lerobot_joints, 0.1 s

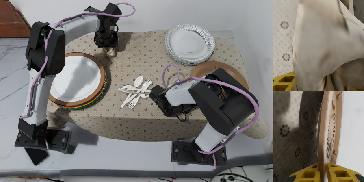R joints 42 98 31 -40 64 17, 222 -308 40, 51 -75 -42, 27 -33 91, 7. L joints -26 134 109 -52 -7 -29, 464 110 24, 25 2 -97, 8 -100 0, 37. Camera -113 -76 784, 42 4 -91, 9 -100 0
{"right_j1.pos": 42.5, "right_j2.pos": 98.0, "right_j3.pos": 31.3, "right_j4.pos": -40.3, "right_j5.pos": 63.8, "right_j6.pos": 16.8, "right_grip.pos": 7, "left_j1.pos": -25.5, "left_j2.pos": 134.5, "left_j3.pos": 108.9, "left_j4.pos": -51.6, "left_j5.pos": -7.4, "left_j6.pos": -29.5, "left_grip.pos": 39}

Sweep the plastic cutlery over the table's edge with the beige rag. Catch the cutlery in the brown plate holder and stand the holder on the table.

{"right_j1.pos": 45.0, "right_j2.pos": 98.9, "right_j3.pos": 36.2, "right_j4.pos": -57.9, "right_j5.pos": 69.3, "right_j6.pos": 32.3, "right_grip.pos": 0, "left_j1.pos": -25.9, "left_j2.pos": 130.4, "left_j3.pos": 110.6, "left_j4.pos": -58.0, "left_j5.pos": -7.2, "left_j6.pos": -29.9, "left_grip.pos": 0}
